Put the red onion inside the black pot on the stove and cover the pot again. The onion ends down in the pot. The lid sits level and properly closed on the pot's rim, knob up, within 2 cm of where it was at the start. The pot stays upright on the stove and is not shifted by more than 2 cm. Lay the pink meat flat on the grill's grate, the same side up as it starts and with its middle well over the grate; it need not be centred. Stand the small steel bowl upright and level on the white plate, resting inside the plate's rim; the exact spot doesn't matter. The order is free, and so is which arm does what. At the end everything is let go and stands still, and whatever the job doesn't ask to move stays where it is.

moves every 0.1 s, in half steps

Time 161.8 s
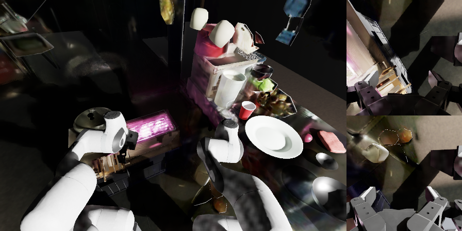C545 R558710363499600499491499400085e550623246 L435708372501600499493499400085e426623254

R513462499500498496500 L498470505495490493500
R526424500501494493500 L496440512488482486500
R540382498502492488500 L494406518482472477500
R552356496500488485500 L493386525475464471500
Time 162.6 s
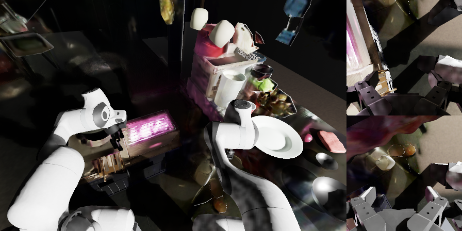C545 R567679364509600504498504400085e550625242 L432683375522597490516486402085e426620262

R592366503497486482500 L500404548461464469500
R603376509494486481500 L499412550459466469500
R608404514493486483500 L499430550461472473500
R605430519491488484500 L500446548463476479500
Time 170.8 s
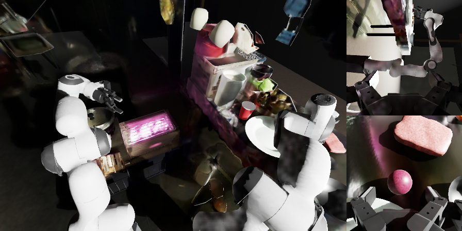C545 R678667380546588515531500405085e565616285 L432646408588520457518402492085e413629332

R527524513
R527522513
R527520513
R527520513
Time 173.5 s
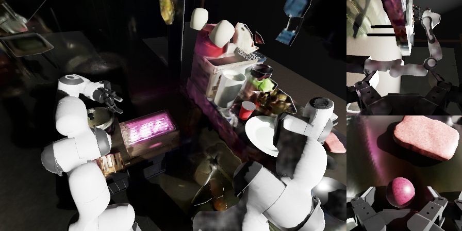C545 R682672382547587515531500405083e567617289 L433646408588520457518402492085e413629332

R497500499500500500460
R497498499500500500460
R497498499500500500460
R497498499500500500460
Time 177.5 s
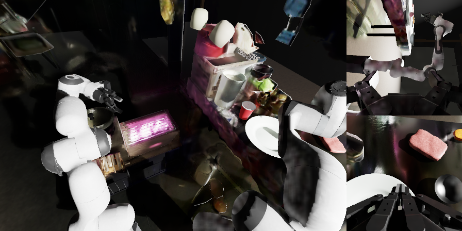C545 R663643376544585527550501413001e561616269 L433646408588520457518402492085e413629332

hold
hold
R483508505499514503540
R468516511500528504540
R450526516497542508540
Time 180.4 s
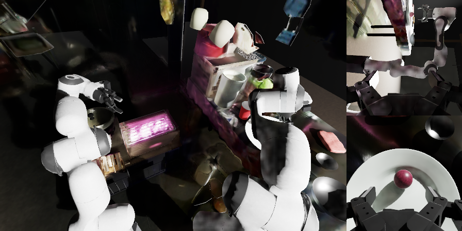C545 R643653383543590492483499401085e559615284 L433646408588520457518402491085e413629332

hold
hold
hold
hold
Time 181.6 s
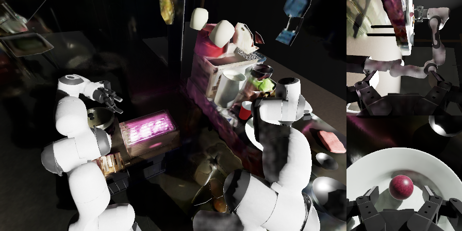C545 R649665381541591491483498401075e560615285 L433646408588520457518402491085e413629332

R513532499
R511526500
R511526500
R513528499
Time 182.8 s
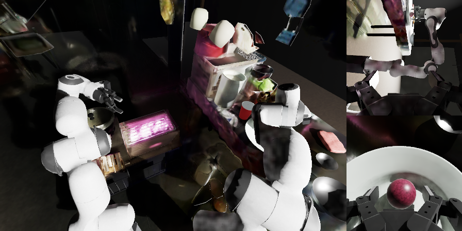C545 R651671381541591492483499401075e560615285 L433646408588520457518402491085e413629332

R504508498
R501504497
hold
R497496497
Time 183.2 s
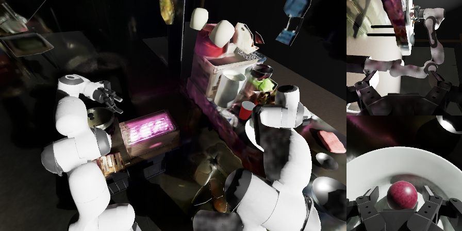C545 R652672381542591493484499401075e560615285 L433646408588520457518402491085e413629332

R495496498
R495496498
R497498499
hold
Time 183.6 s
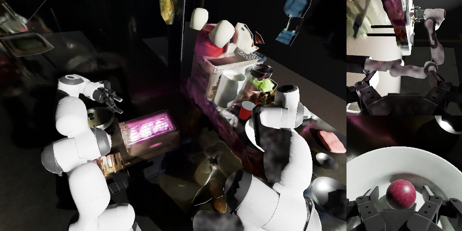C545 R651671381542590493485500401075e560615284 L433646408588520457518402491085e413629332

hold
hold
hold
hold
hold
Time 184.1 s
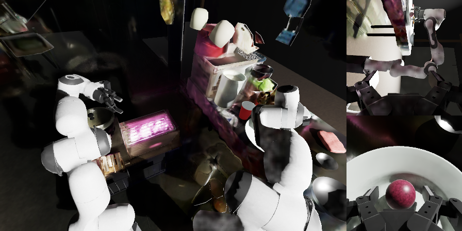C545 R651672381542590493484500401075e560615283 L433646408588520457518402491085e413629332

R501500502498500501460
R500500500498500501460
R500500500498500501460
R500500500498500501460
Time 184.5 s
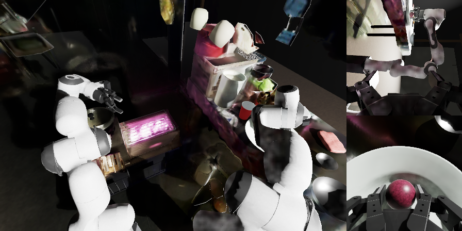C545 R651672381542590493484500401051e560615283 L433646408588520457518402491085e413629332

R500500500498500501460
R500500500498500501460
R500500500498500501460
R500500500498500501460
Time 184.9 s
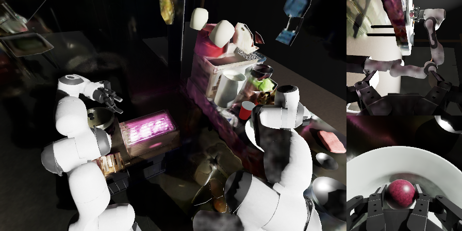C545 R651672381542590493484500401046e560615284 L433646408588520457518402491085e413629332

hold
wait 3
R498466501
R496430502
R489392505502492499490
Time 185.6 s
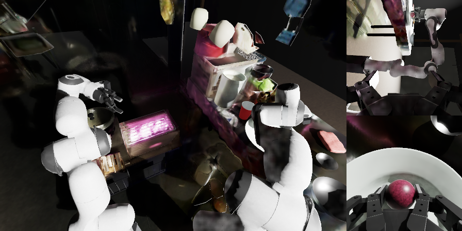C545 R651670380542590491483498401046e560615284 L433646408588520457518402491085e413629332

R481366506504484498490
R467380503503470497490
R453402496506458498490
R444424491506450498490
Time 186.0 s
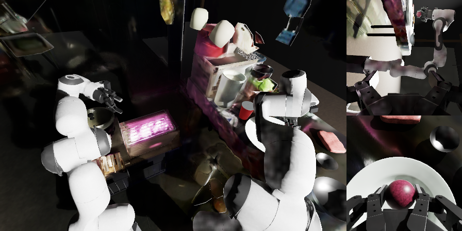C545 R648651381545589497497499400046e559615281 L433646408588520457518402491085e413629332

R439436484503448497490
R436442481505446496490
R434446482505444496490
R434448482507442495490
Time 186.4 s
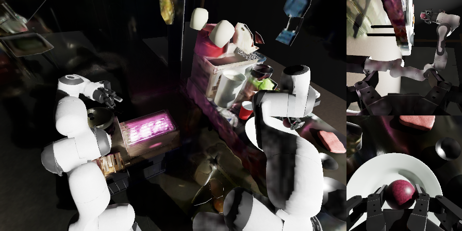C545 R640641380546588508522497402046e557616272 L433646408588520457518402491085e413629332

R435448484507442495490
R438452487509444496490
R439454488509448496490
R454472493508462499490
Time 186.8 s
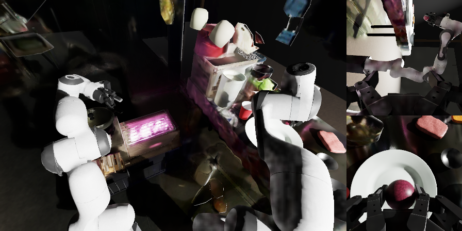C545 R632633378545587519544496410046e556617263 L433646408588520457518402491085e413629332

R471486497509474501490
R483498501507484501490
R489504505507490501490
R490504506508492503490
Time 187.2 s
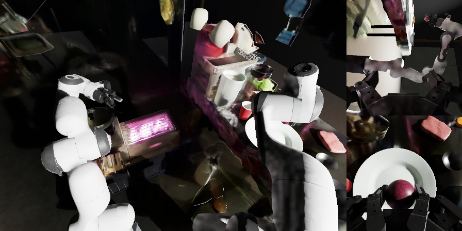C545 R630632377545587521550496413046e556618260 L433646408588520457518402491085e413629332

R492502506508492503490
R492500501507494501490
R497500497504496500490
R496500495
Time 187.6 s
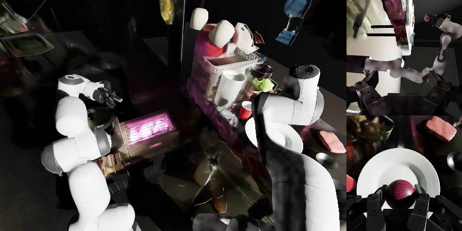C545 R630632378543587525552499415046e556618259 L433646408588520457518402491085e413629332

R498500496
hold
hold
hold
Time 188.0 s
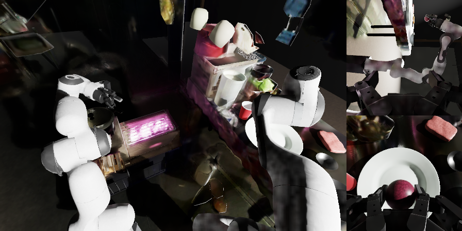C545 R629633377543587526552499415046e556619258 L433646408588520457518402491085e413629332

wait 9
R500496500
R500496500
R500496500
R495498504501498502490e501500502
R483500516501492502490e501500502
R464506534502482504490e504498505
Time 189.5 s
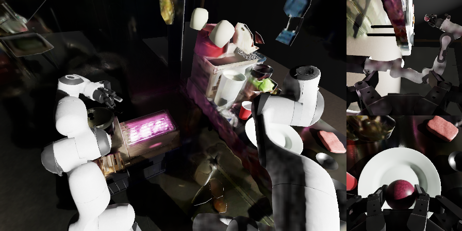C545 R628633378542587527554500416046e556618258 L433646408588520457518402491085e413629332

R440512553502472506490e505498507
R413518573501460508490e508498510
R387522588502448510490e511498511
R362526596505438511490e513498510
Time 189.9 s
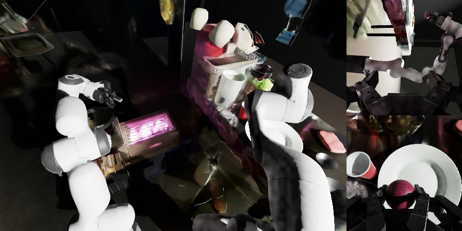C545 R616634390532588536570503429046e556618260 L433646408588520457518402491085e413629332

R340526601507432512490e515498509
R321526600510426513490e515498509
R301524595512420514490e515498509
R286522589516416513490e514498512
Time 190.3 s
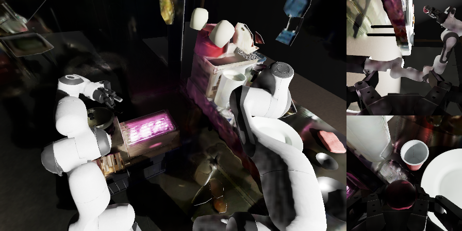C545 R588636406509587549591512461046e557617263 L433646408588520457518402491085e413629332

R273518579519414514490e514498512
R262516568523414514490e512498514
R257512555526414515490e512498514
R257508540530418514490e511498515
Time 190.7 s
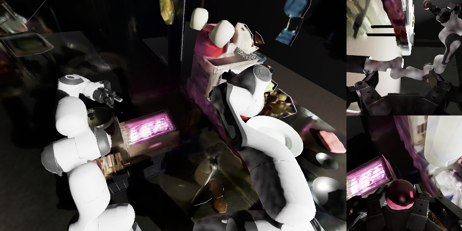C545 R552637418478580556597522507046e558616267 L433646408588520457518402491085e413629332

R259506524532420515490e511498515
R264504511534426514490e508498514
R272504497537430515490e508498514
R282506486537438515490e506498515
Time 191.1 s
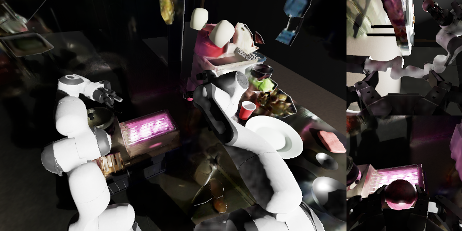C545 R516636422450566556585524547046e558616271 L433646408588520457518402491085e413629332

R293508475537444515490e505498513
R306512466537450515490e504498514
R320518458536456513490e503498512
R337524453533462512490e502500510
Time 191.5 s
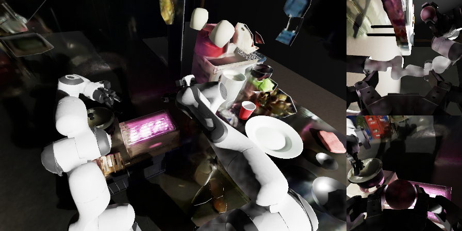C545 R486637419431550551567519572046e558615274 L433646408588520457518402491085e413629332

R353528448530468509490e500500511
R367534445527474508490e499500509
R379536442526478505490e499500509
R391540441523482503490e500500506
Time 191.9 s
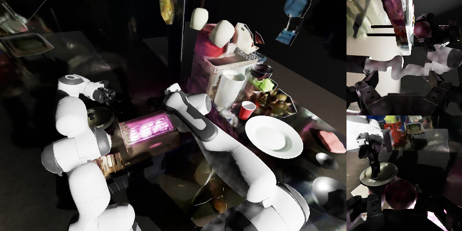C545 R466641413422540548556511582046e556615276 L433646408588520457518402491085e413629332

R404542440520484500490e500500504
R417542441515488500490e500500504
R429542445513490499490e501500502
R442538448511492500490e503500501
